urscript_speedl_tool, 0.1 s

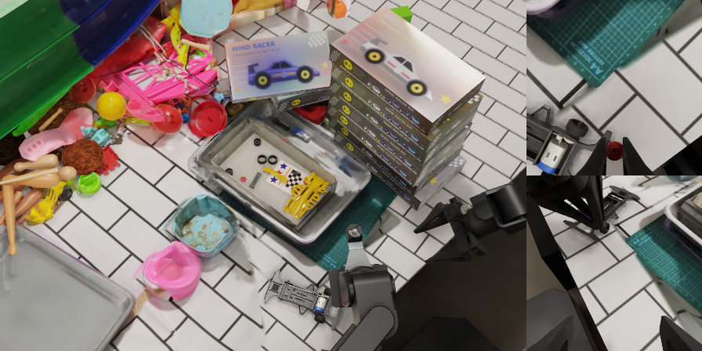R 301 1043 466, -80 57 -18, -21 0 98, 59. L 163 1086 408, -3 91 41, 99 -1 10, 11. Camera 1151, 0 86 51, 100 0 0

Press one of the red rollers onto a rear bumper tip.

speedl(in_tool([0.000, 0.000, 0.000, 0.00, 0.00, 0.00]), a=5) # right
rq_move(102) # right
speedl(in_tool([-0.029, 0.014, 0.035, -0.08, -0.01, 0.08]), a=5) # left
rq_move(255) # left
